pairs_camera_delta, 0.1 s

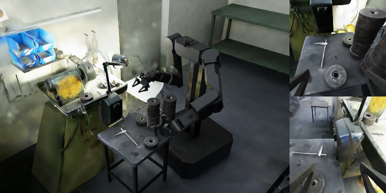R -64 -61 1958, -75 62 -21, -61 -54 58, 79. L 85 193 1686, -54 -6 84, 80 -33 49, 100. Camera 1332, 0 -83 -56

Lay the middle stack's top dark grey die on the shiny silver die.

R: position x=+57 y=+4 z=-6 rotation rx=-1.6 ry=-4.2 rz=-5.0 grip=+21 | L: position x=+0 y=+0 z=+0 rotation rx=+0.1 ry=+0.0 rz=+0.0 grip=+1
